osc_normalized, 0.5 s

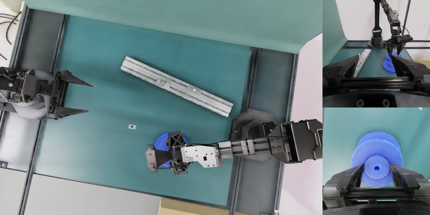R -127 -135 106, -7 18 -98, 94 35 0, 55. L 2 176 308, 2 -100 -3, -100 -2 1, 73. Camera -68 -87 1115, 10 2 -99, 18 -98 0

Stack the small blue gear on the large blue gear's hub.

[0.001, 0.001, -0.101, 0.002, 0.002, -0.005, 0.60, 0.000, 0.000, 0.000, 0.000, 0.000, 0.000, -0.98]
